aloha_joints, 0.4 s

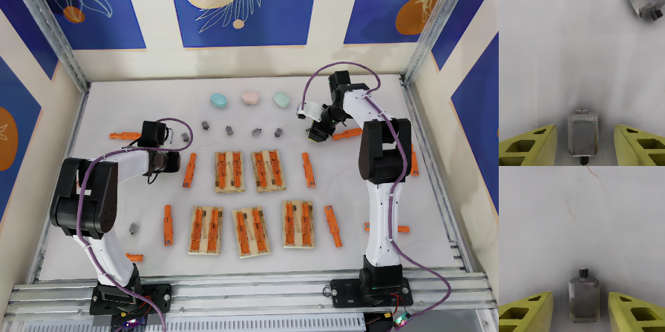R joints 4 136 110 -50 -20 -65, 509 -217 17, 20 36 -91, 94 -33 8, 37. L joints -9 104 55 -11 -3 -4, 407 252 15, 50 -2 -87, -5 -100 0, 36. Camera -178 -4 954, 51 0 -86, -3 -100 -2
[-0.153, 1.810, 0.961, -0.199, -0.045, -0.078, 0.39, 0.066, 2.370, 1.919, -0.873, -0.350, -1.131, 0.40]

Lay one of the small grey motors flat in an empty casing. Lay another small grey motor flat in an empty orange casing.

[-0.151, 1.810, 0.953, -0.189, -0.049, -0.088, 0.39, 0.064, 2.369, 1.907, -0.854, -0.357, -1.131, 0.39]
